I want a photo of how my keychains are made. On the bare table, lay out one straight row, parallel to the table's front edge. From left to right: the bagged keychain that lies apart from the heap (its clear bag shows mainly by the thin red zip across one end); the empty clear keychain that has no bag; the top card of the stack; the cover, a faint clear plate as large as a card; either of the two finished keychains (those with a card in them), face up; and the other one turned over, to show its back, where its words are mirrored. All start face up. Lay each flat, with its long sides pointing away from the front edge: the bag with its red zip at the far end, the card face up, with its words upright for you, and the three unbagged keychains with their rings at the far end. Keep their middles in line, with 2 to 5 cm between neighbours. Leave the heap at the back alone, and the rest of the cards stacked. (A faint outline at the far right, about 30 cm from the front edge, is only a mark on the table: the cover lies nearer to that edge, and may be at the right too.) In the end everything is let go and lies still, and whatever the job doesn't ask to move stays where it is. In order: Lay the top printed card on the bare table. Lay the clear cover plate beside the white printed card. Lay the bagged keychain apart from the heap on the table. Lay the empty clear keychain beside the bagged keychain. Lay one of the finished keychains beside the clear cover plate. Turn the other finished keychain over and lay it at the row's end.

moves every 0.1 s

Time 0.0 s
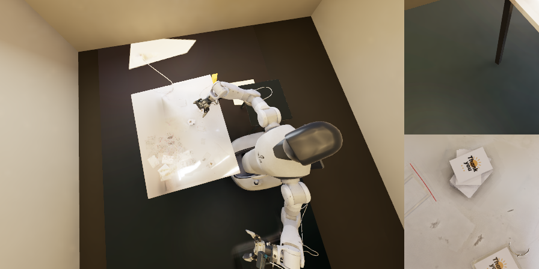C577 R487791364435561455444501583127e599787394 L553747152405527519519500598126e650789174

R500501501500500499500e500498501
R502505503499501496500e501493505
R503511507498502492500e502485511
R505517512498504488500e502477515
R506521516498506484500e501470518
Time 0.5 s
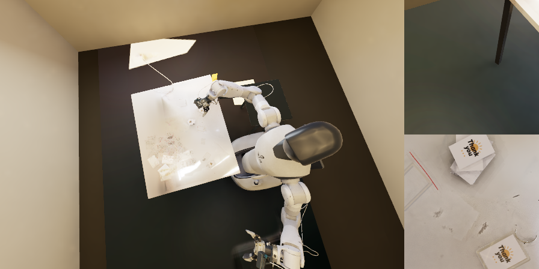C577 R488796367442568456448511585127e599780399 L553747152405527519519500598126e650789174

R508523519499507481500e498462519
R508524523499509479500e495456518
R508522526500512478500e491450515
R507520528501514477500e485446511
R504517527502516477500e478444505
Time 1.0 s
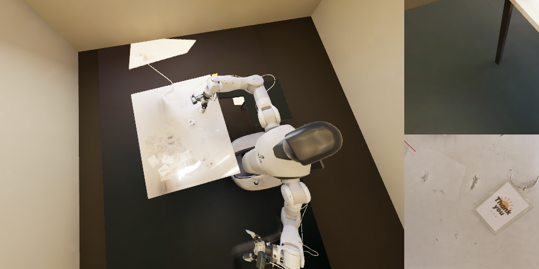C577 R492805378463585463475529592127e593756406 L553747152405527519519500598126e650789174

R501513527504518477500e472443498
R497509522506519479500e466445490
R492504518507520481500e461449482
R488502512508519482500e457455474
R483500503509518485500e454462466
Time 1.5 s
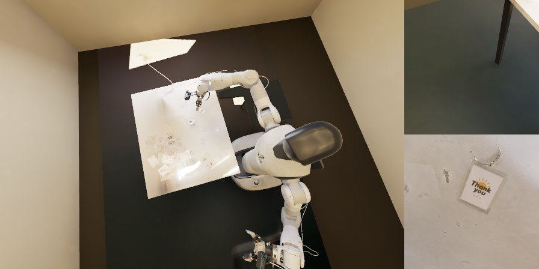C577 R488807385485597479519523595127e575730397 L553747152405527519519500598126e650789174

R480500493509517487500e454470461
R477500485509516490500e456478456
R476502476509514492500e458486454
R477504469508511493500e462493453
R479506464507509495500e467499454
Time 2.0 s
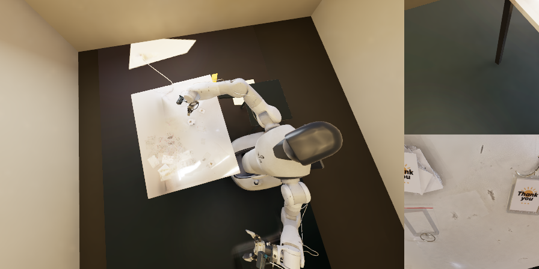C577 R476806372497600494546507589127e555721376 L553747152405527519519500598126e650789174

R482508463506507496500e473502458
R486508464504505497500e479505463
R490508468503504498500e484506469
R493506476502503498500e489505477
R496504486e493504486
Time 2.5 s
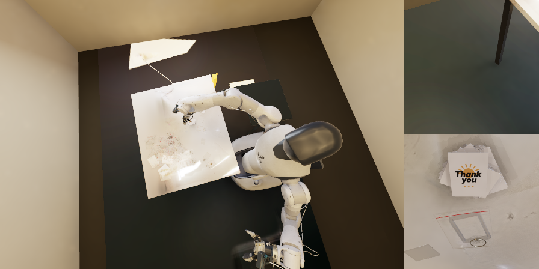C577 R470809356501600499553500585127e546722360 L553747152405527519519500598126e650789174

R498503496e498502495
hold
hold
hold
hold
R504501498500501500460
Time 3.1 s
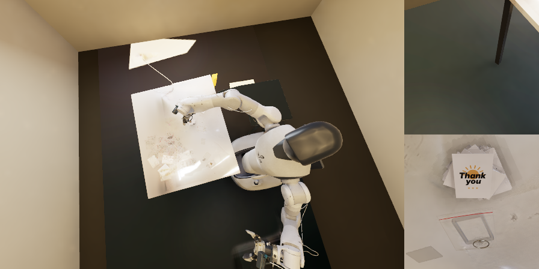C577 R470810355501600500553500585120e545723359 L553747152405527519519500598126e650789174

R507502496500500500460
R508513495500499500460
R507523494500500500460
R506526496499500499460
R503523498499500499471
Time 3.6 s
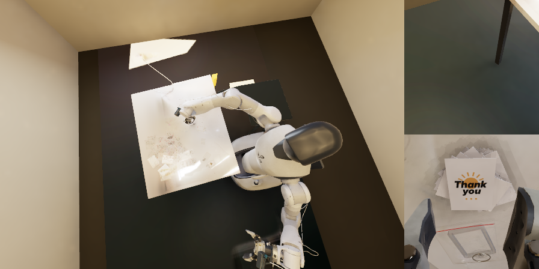C577 R473818354501600500554499584047e545724360 L553747152405527519519500598126e650789174

R501516499500500500487
R500511499
R500507498
R500505499
R499502499499500500478
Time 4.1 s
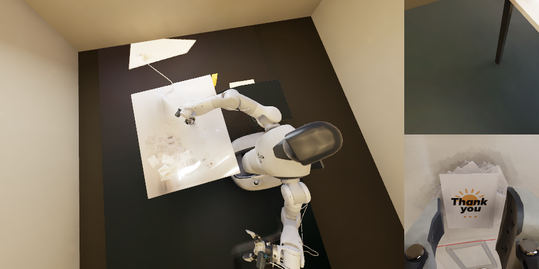C577 R473822354501600500554499584035e544727360 L553747152405527519519500598126e650789174

R500501499499500500478
R501502499500500500487
R501501499500500500490
R501501499500499500490
R501501499500499500490
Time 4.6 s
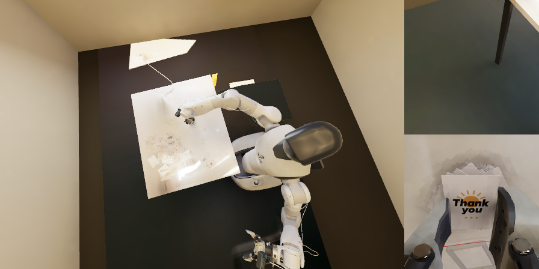C577 R473822354501600500554499584028e545726360 L553747152405527519519500598126e650789174

R501496499
R501491499
R500479500
R498469502
R497477501
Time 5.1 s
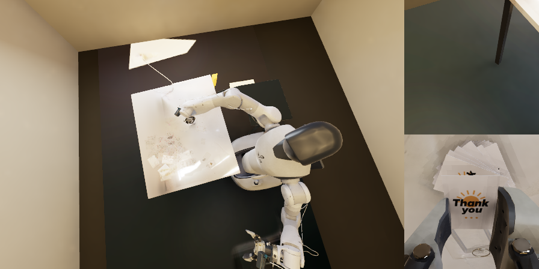C577 R474816353502600500553499585028e546723361 L553747152405527519519500598126e650789174

R497491501
hold
hold
R499499502
R499499502
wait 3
R507501497500497500490
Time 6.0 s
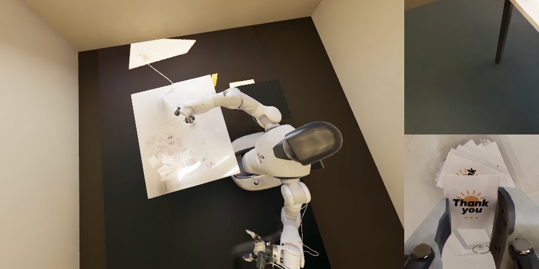C577 R473814354501600500553499585028e547721361 L553747152405527519519500598126e650789174

R513503494500493500490
R523504489499489500490
R531504486499487500490
R533503485499487499490
R533501485499487499490
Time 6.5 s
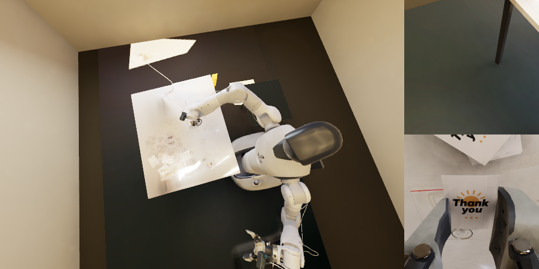C577 R486816348501600500535499594028e552715367 L553747152405527519519500598126e650789174

R533499485500487500490
R532499485500488500490
R532499484499488500490
R533499484499487500490
R532499485499487500490
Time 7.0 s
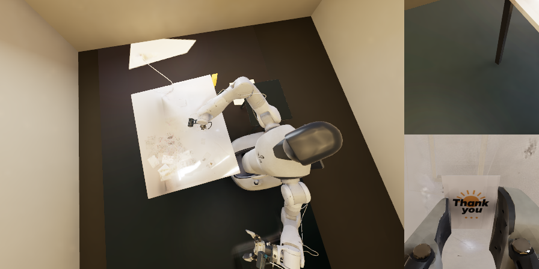C577 R502816341501600501513499599028e559708371 L553747152405527519519500598126e650789174

R532499485499487500490
R534499485499487500490
R532499485500488500490
R532500485500486500490
R531500485499484500490
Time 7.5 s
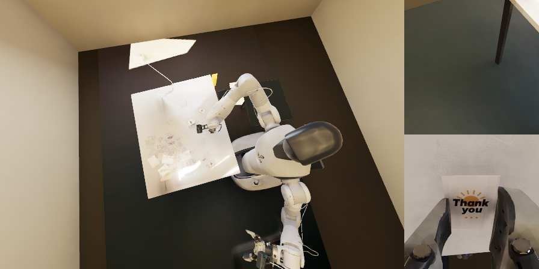C577 R518816334501600501488499599028e564704374 L553747152405527519519500598126e650789174

R522499489499489499490
R513508494500493500490
R508515496500494500490
R510517496500494499490
R507513497500496500490
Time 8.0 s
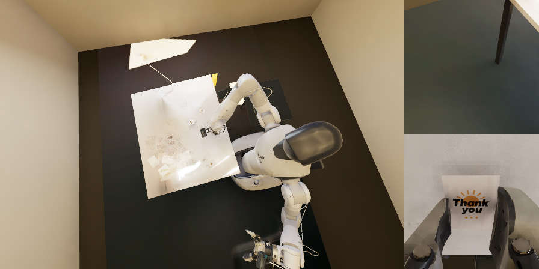C577 R523821331500600501476499597028e564704374 L553747152405527519519500598126e650789174

R505510497
R502509498
R501508499
R500508499
R500506499
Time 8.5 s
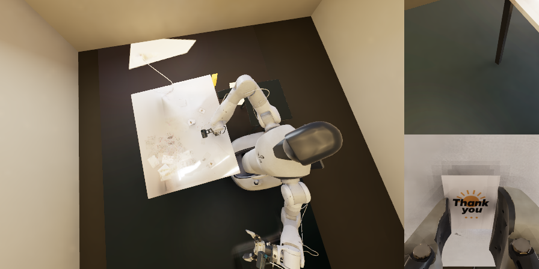C577 R524825331501600501475499597028e562706373 L553747152405527519519500598126e650789174

R500506499
R499506499
R500504499499500500514
R500501499499500500512
R500501499499500500508
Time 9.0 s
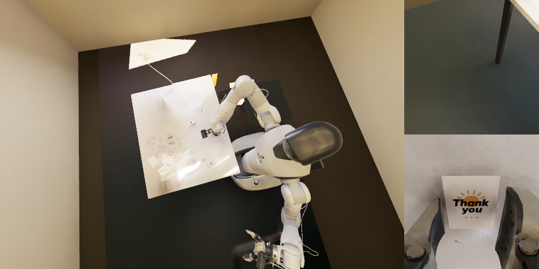C577 R524827331501600501475499597038e561707373 L553747152405527519519500598126e650789174

hold
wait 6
R501495500
R501490500
R498481497500496500500
R495475495500492500500
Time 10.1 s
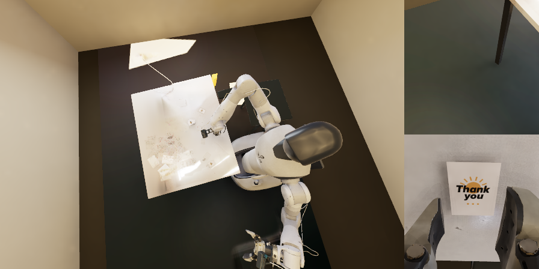C577 R525822331502600501471500596039e562705373 L553747152405527519519500598126e650789174

R489476492500487501500
R484480489500483501500
R483488488500482501500
R483495487500482501500
R485499488500482500500
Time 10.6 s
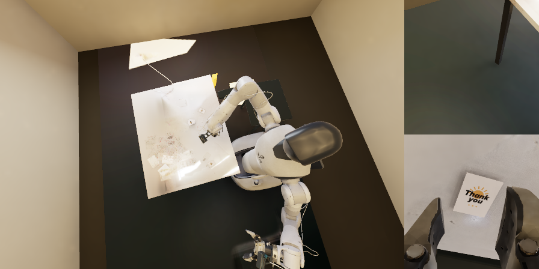C577 R518816326501600501446500584039e562702368 L553747152405527519519500598126e650789174

R485499487500482500500
R485499487501483500500
R485499487501483500500
R485500487500482501500
R485500488500482501500
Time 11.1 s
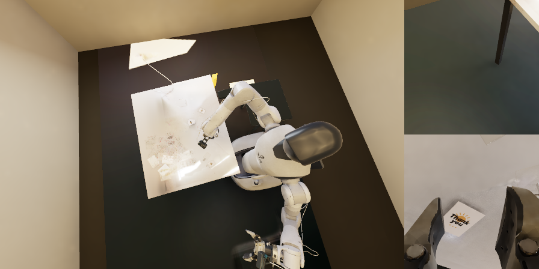C577 R510816319500600501419499559039e556704360 L553747152405527519519500598126e650789174

R485499487500482500500
R485499487500483500500
R485499487500483500500
R486499487500483500500
R490499491499490501500
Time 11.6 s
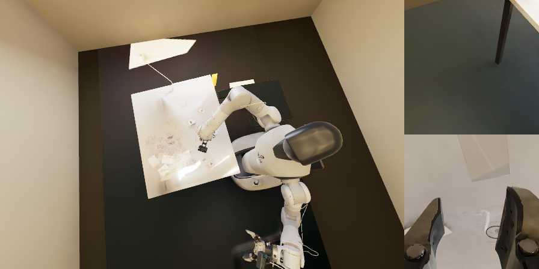C577 R503816313500600502405500531039e552707354 L553747152405527519519500598126e650789174

R492501493499491501500
R493503493500489500500
R493504493500490500500
R495502495500494500500
R497503497500496500500
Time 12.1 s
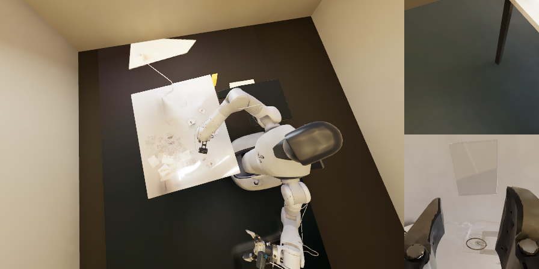C577 R501818311500600501401500517039e550709352 L553747152405527519519500598126e650789174

R498504497500496500500
R499506497500496500500
R498506497500495501500
R498504497500497500500
R499501497
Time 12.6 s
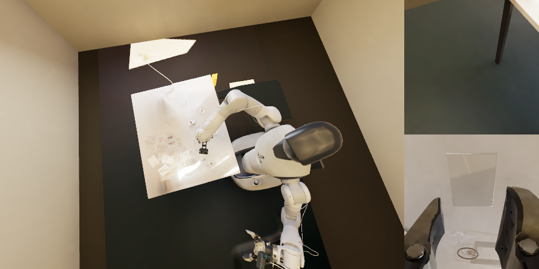C577 R500821310500600502401500510039e549711351 L553747152405527519519500598126e650789174

R499499498
R500498499
hold
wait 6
R501509502
R501517504
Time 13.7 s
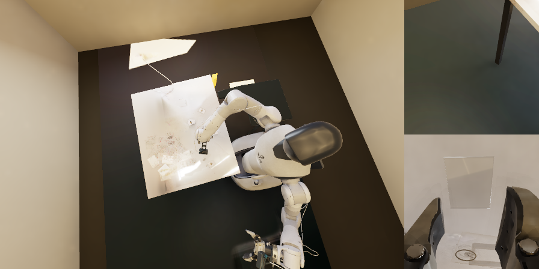C577 R499822310499600501401499510039e548711351 L553747152405527519519500598126e650789174

R502518504
R502513502
R500508501
R499506501
R499504501500500501479
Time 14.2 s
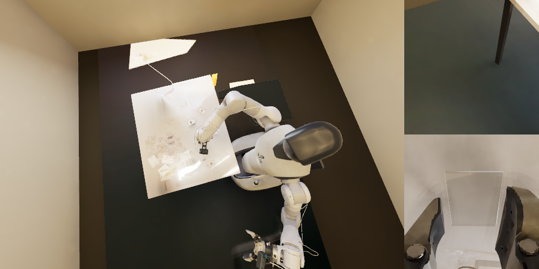C577 R500826310500600501401500510035e547714351 L553747152405527519519500598126e650789174

R499502501500500501479
R500501501500500500487
R500501502500500500490
R500501502500500500490
R500501501500500500490
R500496501
R500491501
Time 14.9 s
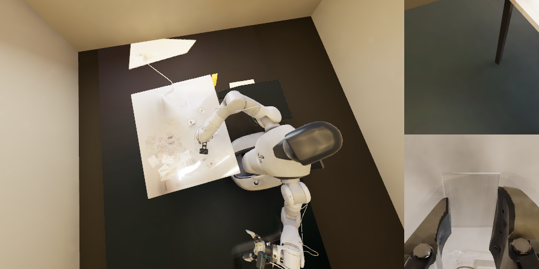C577 R500826310499600501400499510028e547714351 L553747152405527519519500598126e650789174

R500479500
R499470499
R498479498
R498492498
hold
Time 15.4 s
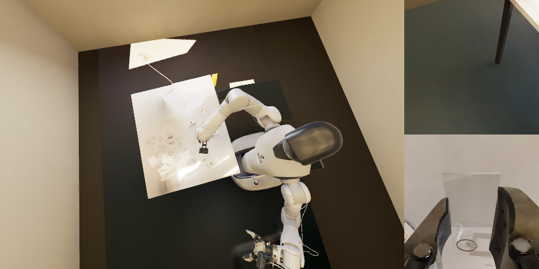C577 R500818311499600502400499510028e550709352 L553747152405527519519500598126e650789174

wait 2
R502495502500504500490
R504491505500508500490
R506493513500513500490
R509497520500517500490
R511500523500518500490
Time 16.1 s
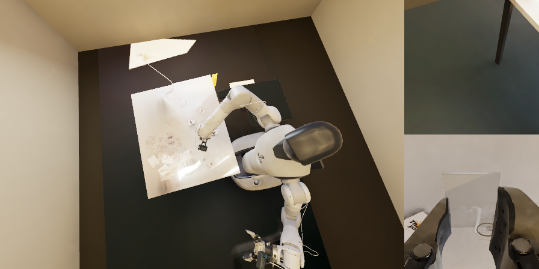C577 R503816316500600501405500531028e553706357 L553747152405527519519500598126e650789174

R512500522500518500490
R513499522500518500490
R512499522500518500490
R512499522500518500490
R512500522500518500490
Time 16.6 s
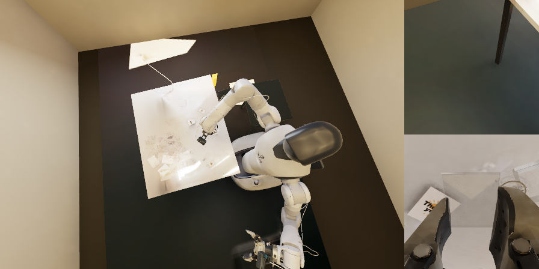C577 R509816328500600501421500561028e559704366 L553747152405527519519500598126e650789174

R512500522500518500490
R512499522501518500490
R512499522501518500490
R512499522500517500490
R512500522500518500490
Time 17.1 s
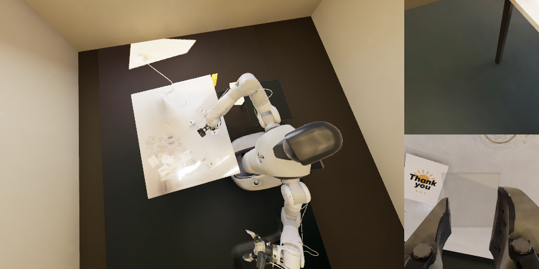C577 R515816339501600501445499584028e565703375 L553747152405527519519500598126e650789174

R511499521500518500490
R510499519500518501490
R508499517500518501490
R506509511500513500490
R502516506500508500490
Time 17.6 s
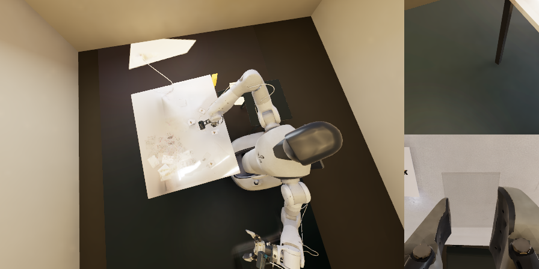C577 R519818347501600501471499596028e571704381 L553747152405527519519500598126e650789174

R504517503500505499490
R503512502500503500490
R501510501
R501510501
R500509501
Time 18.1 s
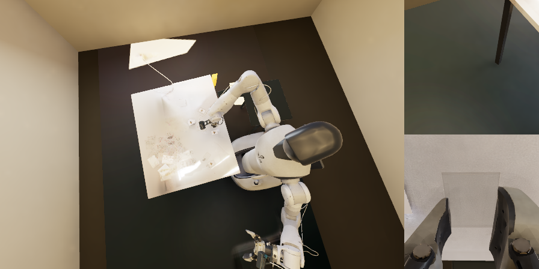C577 R521824348501600501474500597028e568707381 L553747152405527519519500598126e650789174

R499508501
R498506501
R499506500
R498506500
R499504501500500500514
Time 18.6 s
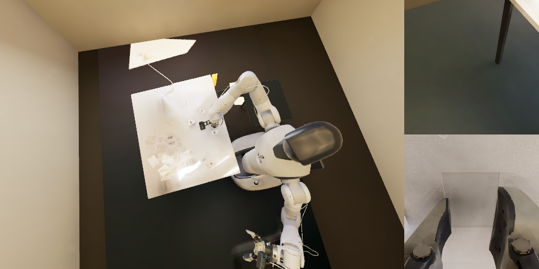C577 R521827348501600501474500597028e567709381 L553747152405527519519500598126e650789174

R498501501500501500512
R499500501500500500508
hold
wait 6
R499495500
R499490500
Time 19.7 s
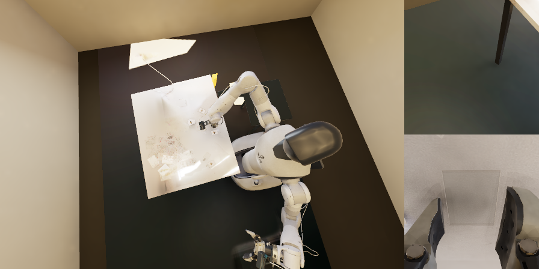C577 R520826348502600501475500597039e567708381 L553747152405527519519500598126e650789174

R494481498500504501500
R491475496500508501500
R479477493500512501521
R470481490500515501521
R468491490500516501513
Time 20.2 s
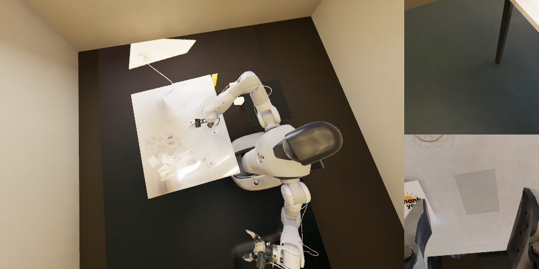C577 R514816346502600500492500600058e567706379 L553747152405527519519500598126e650789174

R468498489500516501500
R470501490500515500500
R473500490500513500500
R481500493501510500500
R485501494501509500500
